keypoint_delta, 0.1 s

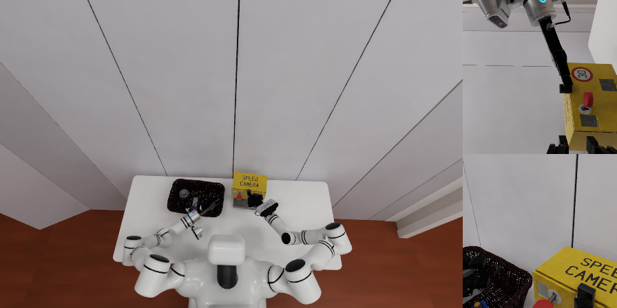R 108 1257 519, -50 38 78, 84 1 54, 0. L -45 1251 494, 80 0 61, 0 100 0, 29. Camera 1435, 1 85 52, 100 -1 0

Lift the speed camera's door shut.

R501500504500500500500500500 L500500500500496500500505500
